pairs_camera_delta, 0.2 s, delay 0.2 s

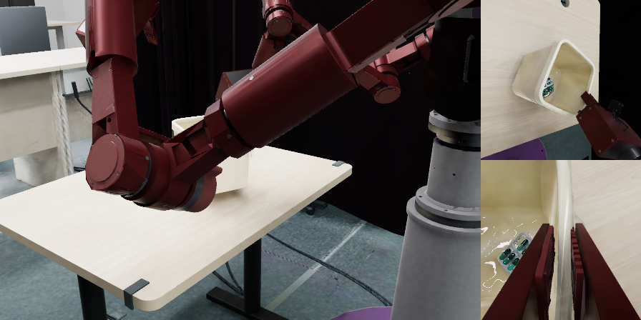R 3 -93 1148, -25 58 78, 88 -20 43, 8. L -197 -200 920, 8 40 91, 44 -83 33, 92. Camera 481, 0 -94 -34

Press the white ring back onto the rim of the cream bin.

R: position x=-94 y=+41 z=-72 rotation rx=-0.2 ry=-17.5 rz=-6.4 grip=-8 | L: position x=+3 y=-1 z=+3 rotation rx=+0.0 ry=+0.4 rz=+0.3
